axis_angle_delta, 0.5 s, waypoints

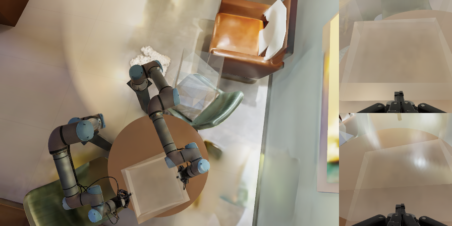R 638 -348 173, 14 62 -77, 87 -44 -20, 1. L 792 -34 177, -20 -46 -86, -89 45 -3, 0. Camera 775 -105 1799, -21 21 -95, 71 70 0

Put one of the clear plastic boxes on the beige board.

right position: -0.5 -0.7 -1.5; rotation: 0.94 0.07 0.34 0.3; gripper: 0.0
left position: -0.7 -1.3 -1.5; rotation: -0.51 0.41 -0.76 0.5
